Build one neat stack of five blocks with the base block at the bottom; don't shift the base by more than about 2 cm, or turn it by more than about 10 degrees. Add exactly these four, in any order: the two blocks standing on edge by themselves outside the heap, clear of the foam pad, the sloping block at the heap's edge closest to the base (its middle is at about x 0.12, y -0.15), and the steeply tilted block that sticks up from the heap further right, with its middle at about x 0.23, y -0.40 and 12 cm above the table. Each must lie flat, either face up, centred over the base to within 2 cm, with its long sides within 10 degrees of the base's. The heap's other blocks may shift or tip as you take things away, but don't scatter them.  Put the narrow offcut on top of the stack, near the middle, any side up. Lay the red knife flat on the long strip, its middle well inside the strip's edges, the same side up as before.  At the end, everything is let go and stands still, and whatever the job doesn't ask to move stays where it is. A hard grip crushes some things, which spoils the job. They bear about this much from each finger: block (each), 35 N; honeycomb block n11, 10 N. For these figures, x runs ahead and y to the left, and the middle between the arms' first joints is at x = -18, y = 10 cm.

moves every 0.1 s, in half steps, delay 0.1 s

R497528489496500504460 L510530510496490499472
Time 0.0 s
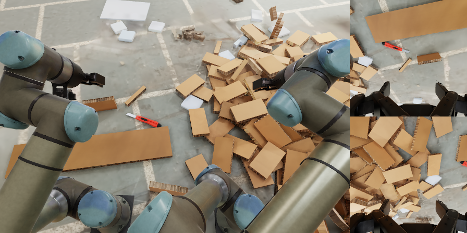C559 R586640363501588547400500501088 L428639367504588548400502504088

R493558476493500510460 L521558518493482496472
R490598459490500516460 L535598530487468493473
R489614452489500517476 L541614535486464492489
R486628446486500520492 L547632541482458490500
R484632445484498521500 L548636542482458490500
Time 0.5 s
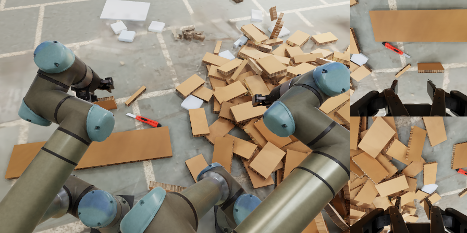C559 R584658356492591541400491501048 L434657372499591541402506484060

R486634443484498521500 L550638541482456490500
R486636443484498521500 L550638541482456490500
R486634443484500521500 L550638541482454490500
R484634442484500521500 L551638542482456490500
R486634441484500521500 L552640541482456490500
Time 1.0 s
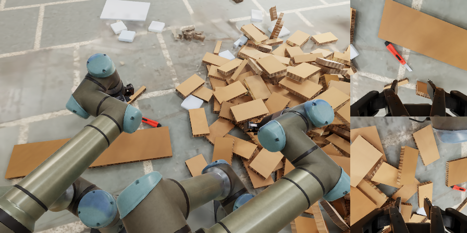C559 R580688343476593529403474503048 L445688382495596526414509450060

R484636442484500521500 L551638540482456490500
R487636442484500521500 L551640540480456492500
R486636443484500521500 L551638542480456492500
R487630445486498520500 L551632542482458490500
R487626448486498520500 L547628541484458490500
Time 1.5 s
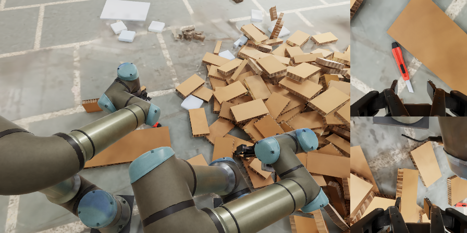C559 R577719330461590518409459507048 L457720391496599510437505423060

R490604456489500517500 L540608534486464492500
R490588462490500516500 L534592528487470493500
R494546480494500508500 L518550516493482496500
R497520492 L507522507499492499500
hold
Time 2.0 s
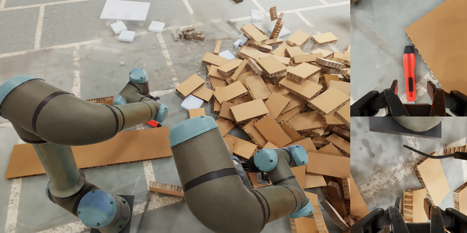C559 R575739322450586511414449509048 L465740397500600500457500410060

hold
hold
hold
R493512501 L500518503
R486526503 L500536503
R476538504 L497560503
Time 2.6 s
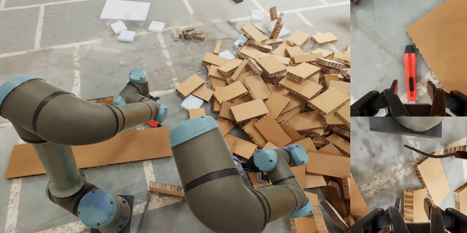C559 R574740322451586511414450510048 L465741398500600500457501410060

R477540506 L496570501
R477536506 L496572501
R482532504 L496564501
R486522503 L497546500
R487518501 L497532500
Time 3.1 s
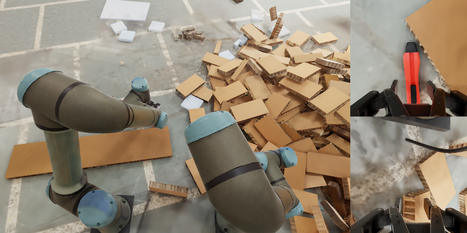C559 R570747323451586511414450510048 L464755398500600501457501410060

R486496500504498510495 L499516499499498501460
R480480497506498520495 L499510499499498501460
R480468497507496527491 L500504500500500500460
R483468497506496525495 L500504500500500500460
R487476499504496521491 L500502500500500500468
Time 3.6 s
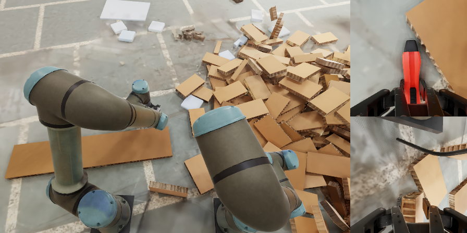C559 R566745323441580512420440506041 L464758398500600500458500409032

R492482497503498514494 L499500499499500499468
R494492500501498507462 L500478500499502499469
R500496500501500501466 L500458500
R500498500500500500467 L500432492500498500490
R500498500500500500474 L497424480501494501490
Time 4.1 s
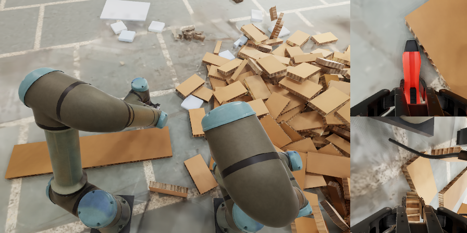C559 R565742322434574513426433504027 L464754398500600499457499410032

R503488503501498510474 L496426451501488501490
R510478504503496517474 L493436428500482500490
R516454499501490521490 L490462397501476499490
R517440489500484520490 L489482381501472499490
R513428470493472516490 L487512377501472499490
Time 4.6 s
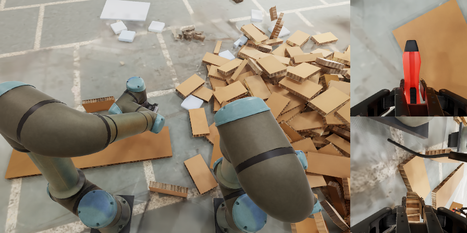C559 R567737322427567511432426501027 L462741383500600500469500405032

R503428458490464513490 L487524385500472500490
R480456446484452510490 L489532407500476500490
R460486443484446510490 L491530424500480500490
R435530446483442514490 L494518460501490499490
R426552452484444518490 L499508484
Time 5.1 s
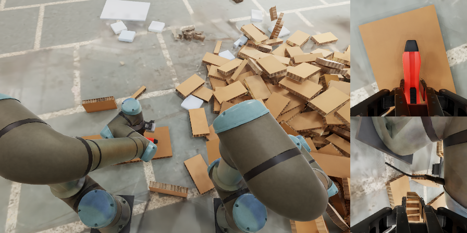C559 R563727312422559479442419487027 L459746360500600500488500401032

R429560460486452517490
R442550468489462514490
R467526482493480507490
R486510492496492504490
hold
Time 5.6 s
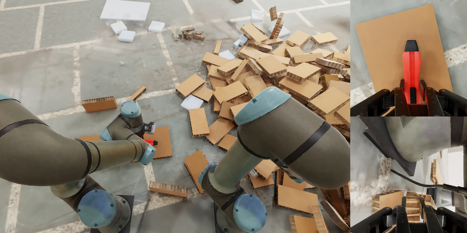C559 R551737305427548451456413479027 L459747360500600500488500401032

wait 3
R499504501500496500490 L501510499
R496508501499494499490 L501518499
R497510503499492499490 L501524499
R497508503499494499490 L501524499
R500508503500496500523 L501518499500500500522
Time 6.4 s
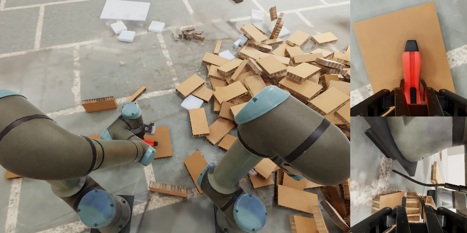C559 R550738305429548448457412479026 L460750360500600500488500401032

R499506501500500500523 L501512499500500500522
R500514500500500500522 L501502499500500500522
R501520501500500500515 L501500499500500500515
R503528500 L496480504500500503500
R503526500 L493464510500498506500
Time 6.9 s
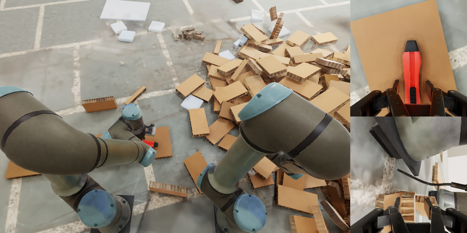C559 R551741305430548447457413478049 L460751359500600500488500401054

R511518506 L480448537499496516509
R521506510 L470448555499492524509
R521488524508498497514 L455454588499490538508
R511474531518494496514 L445460603499488547500
R480456540535486490514 L435470619499486555500
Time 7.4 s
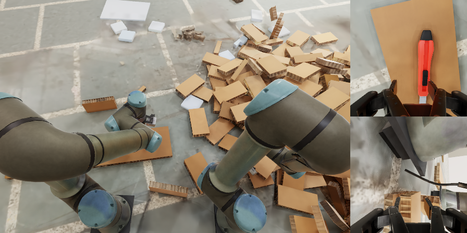C559 R554743308431550448456413476055 L454741371482598499493497400063

R456446541545480486500 L434474620499486555500
R418444523555470479500 L434486620499486555500
R398450506558466473500 L435492622499486555500
R378464478558458467500 L434506620499486555500
R371474465555456465500 L435514622499486555500
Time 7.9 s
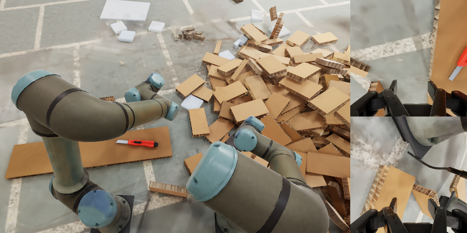C559 R539731313450577460454437437063 L439737398443582493506496400063

R370484452551454463500 L438520616499486552500
R371484453549456465500 L442520612499486549500
R381486455547460465500 L452516591500488540500
R385486456544460467500 L460514574499492533500
R405488465537468472500 L479508538500496517500
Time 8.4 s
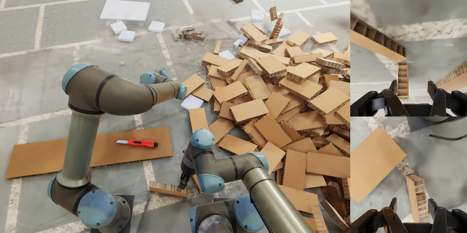C559 R511727303486598484470481407063 L426741423418555485517499401062

R419488470531472477500 L492504517500498508500
R458494486518486487500
R480498494507494496500
hold
hold
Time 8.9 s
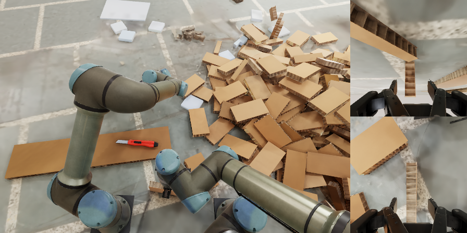C559 R498726299500600500483500401063 L424742426415550484519500402062

hold
hold
R499522501
R497542500
R496566501
R494570500
